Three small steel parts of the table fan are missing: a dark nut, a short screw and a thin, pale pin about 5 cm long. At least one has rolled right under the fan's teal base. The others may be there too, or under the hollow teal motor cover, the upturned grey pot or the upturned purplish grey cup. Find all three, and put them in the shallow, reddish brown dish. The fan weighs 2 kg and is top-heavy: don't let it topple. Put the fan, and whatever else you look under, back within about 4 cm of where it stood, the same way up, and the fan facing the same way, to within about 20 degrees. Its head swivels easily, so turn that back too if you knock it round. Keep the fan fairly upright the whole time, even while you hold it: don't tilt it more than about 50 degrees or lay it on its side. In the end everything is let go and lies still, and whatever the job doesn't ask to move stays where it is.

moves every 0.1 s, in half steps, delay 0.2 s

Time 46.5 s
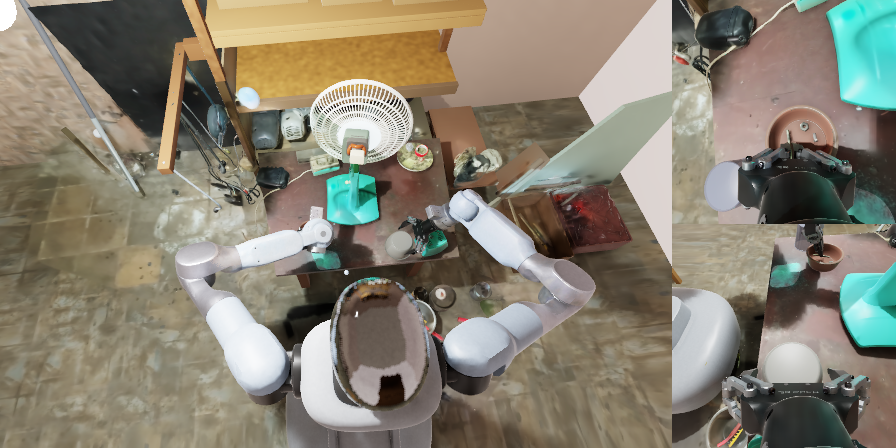C565 R554801373444582489483501599103e637714302 L466810383476590536596528495006e403715320

L503494506
L504496504
L506496503
L503498503
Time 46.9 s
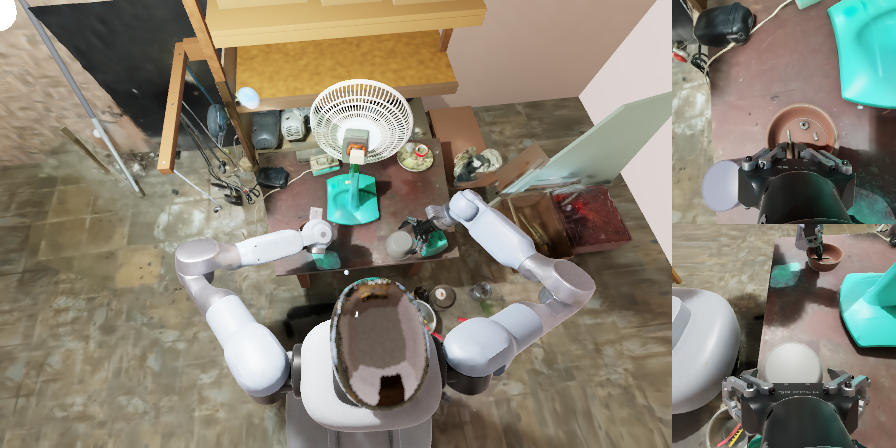C565 R554801373444582489483501599103e637714302 L466811383476590536596527496014e403713322

L503498503
hold
hold
hold
hold
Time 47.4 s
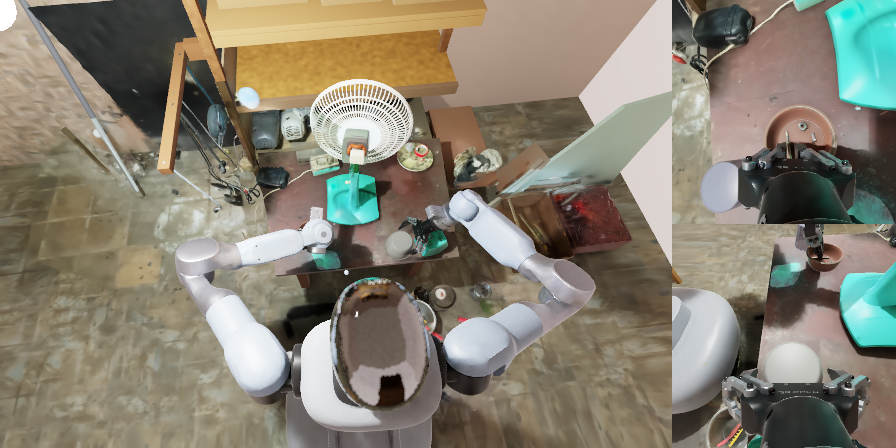C565 R554801373444582489483501599103e637714302 L466810384476590536596527495014e403712322

hold
R507472501 L501478496
R513446504 L503456494
R534416488 L500422489507504496518
R548402469 L494402480512506493518e451444468
R551424460 L480402462525510485540e420446425
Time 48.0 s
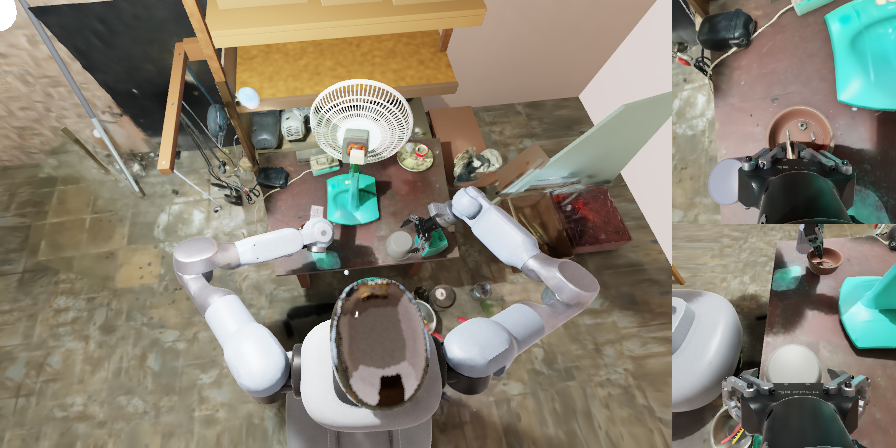C565 R557793372444582489483502599103e640711299 L467802382478590538596526495019e399709318

R538448459 L473412453533516479540
R519476471 L470440444525514482540
R505490491 L482454455519510485540
R497496500 L492476476511504491534
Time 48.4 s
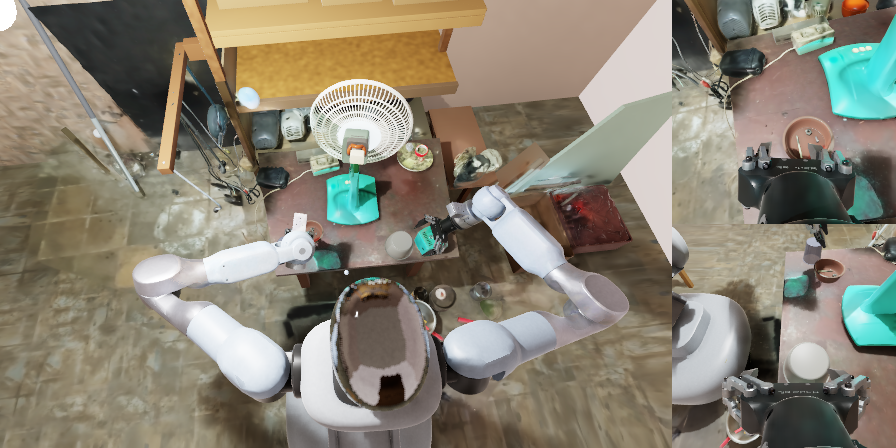C565 R566782365444582489484502599103e645704291 L462786377490583554598517492063e386701305

R499496501 L495496487501500499521
R499496501 L500502497500500500508
R500496500
hold
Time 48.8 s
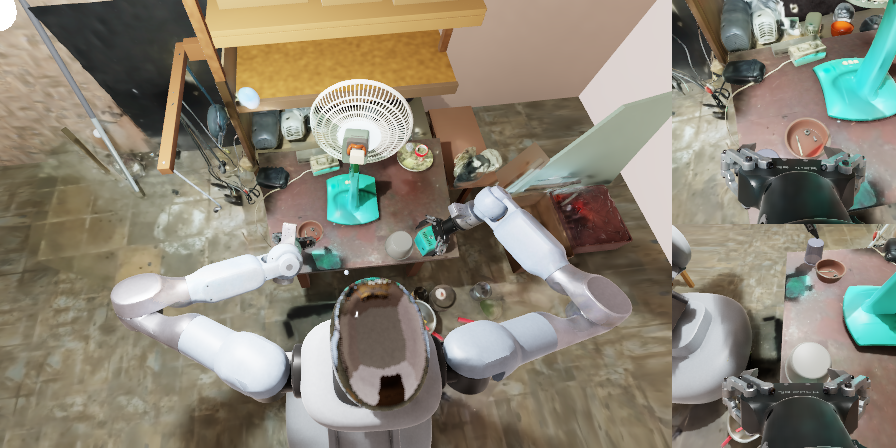C565 R566782364444582489483502599103e645704290 L460782373496580560599513490102e379699294

hold
hold
hold
hold
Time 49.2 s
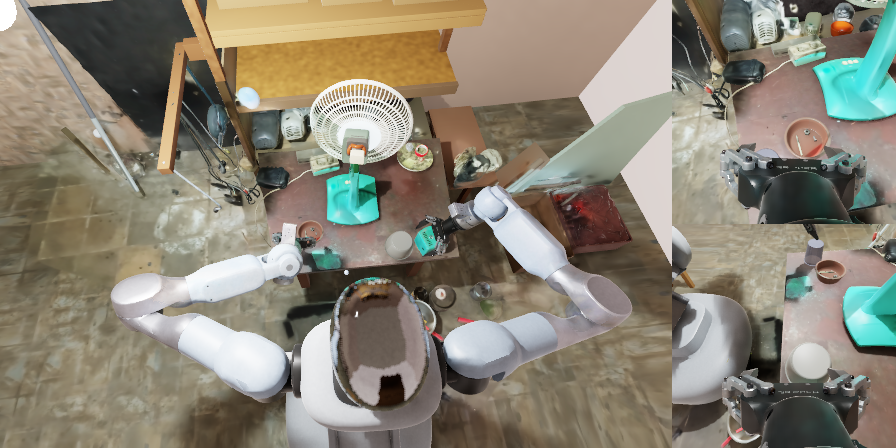C565 R566782364444582489483502599103e645704290 L460782373496580560599513490103e379699294

hold
hold
hold
hold
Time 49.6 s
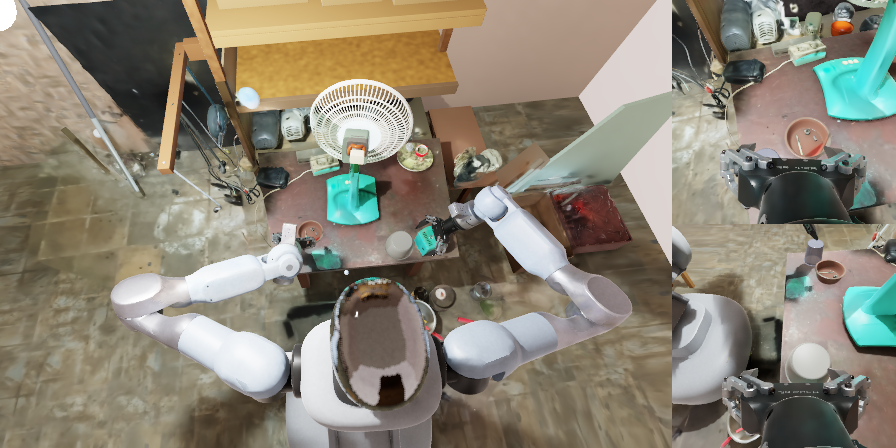C565 R566782364444582489483502599103e645704290 L460782372496580560599513490103e379699294

hold
hold
hold
hold
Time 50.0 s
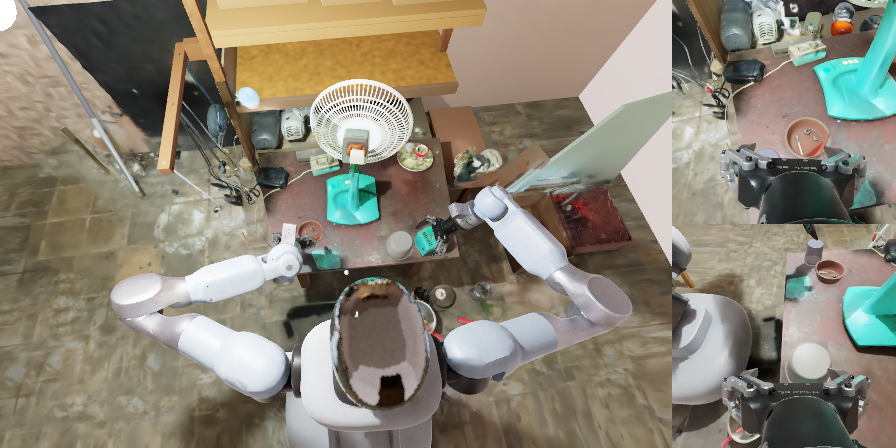C565 R566782364444582489483502599103e645704290 L460782372496580560599513490103e379699294

done
